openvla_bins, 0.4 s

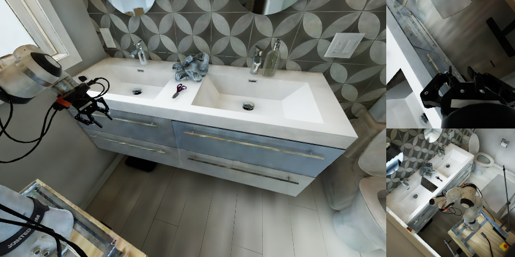R -399 -29 710, 49 68 55, -75 65 -12, 53. Camera 451, -5 -70 -71

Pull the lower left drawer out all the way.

102 136 155 135 122 104 151
